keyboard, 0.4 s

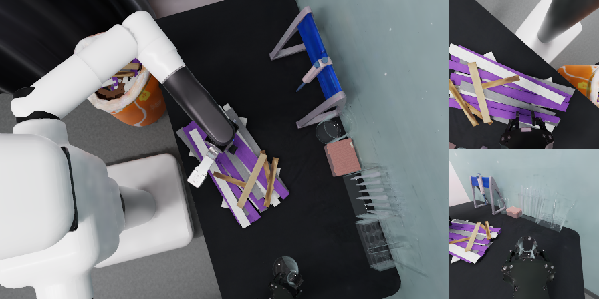R 202 1014 -223, 62 26 74, 77 0 -64, 39. L 0 1072 188, 2 100 4, -84 -1 55, 32. Camera 1154, 0 99 16, 100 0 0

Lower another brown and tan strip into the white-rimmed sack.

R> x39 L> d41 f5 s42 q5
